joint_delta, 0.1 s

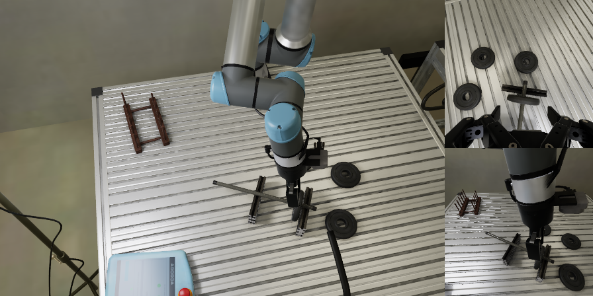R joints 67 -80 110 -121 -75 89, 551 -11 142, 10 23 -97, 93 -37 1, 87. Camera 997 -316 1126, -53 12 -84, 22 98 0

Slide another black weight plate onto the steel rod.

R547537475487471480501
